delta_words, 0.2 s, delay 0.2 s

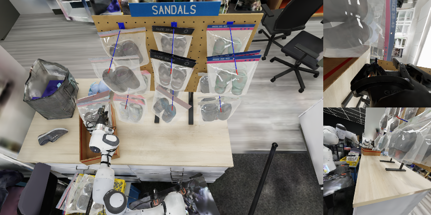R -496 1205 685, -4 25 97, -7 -97 24, 59. Camera 1447, -6 87 49, 100 6 0

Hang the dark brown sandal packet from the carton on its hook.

R left 8 up 16 away 6 tipaway 2 ccw 1 tipleft 3
